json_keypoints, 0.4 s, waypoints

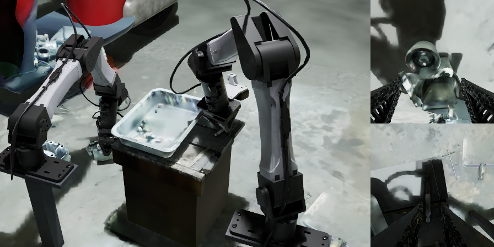R 304 -92 21, 28 -13 -95, -35 -94 3, 31. L 424 375 -266, -13 13 -98, -83 -56 3, 94. Camera -677 -364 751, 76 30 -58, 36 -93 0
{"right": {"points": [270.8, -76.3, 135.5, 312.7, -68.3, 20.5, 294.9, -116.1, 22.1]}, "left": {"points": [438.9, 359.4, -147.7, 376.6, 343.1, -263.8, 470.9, 407.0, -267.5]}}

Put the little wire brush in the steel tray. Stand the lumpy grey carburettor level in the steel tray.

{"right": {"points": [276.7, -75.8, 123.3, 318.0, -65.1, 8.4, 301.8, -112.4, 9.0]}, "left": {"points": [442.4, 359.4, -155.7, 382.5, 343.4, -273.2, 476.7, 407.5, -274.7]}}
